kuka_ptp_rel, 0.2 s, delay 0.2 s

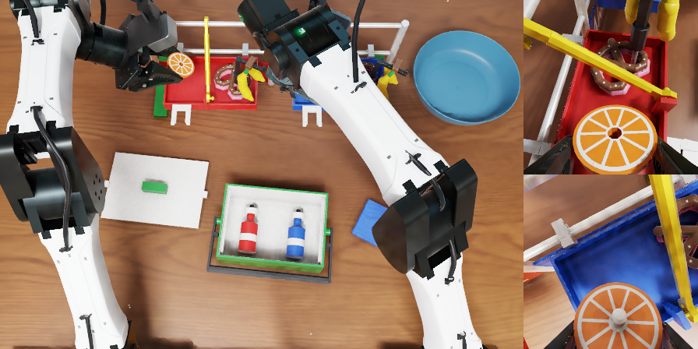R joints 34 131 132 -77 24 58, 452 -42 174, 39 -22 -89, -49 -87 0, 45. L joints 7 136 129 -84 51 88, 474 186 172, 11 -76 -64, -99 -15 2, 45. Camera 28 32 901, 33 1 -94, 1 -100 -1

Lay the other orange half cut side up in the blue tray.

R: PTP_REL {A1 0.08, A2 0.37, A3 0.66, A4 -0.50, A5 0.03, A6 0.02}
R: GRIP(42.1)
L: PTP_REL {A1 -0.01, A2 -0.03, A3 -0.12, A4 0.12, A5 0.01, A6 -0.07}
L: GRIP(42.7)
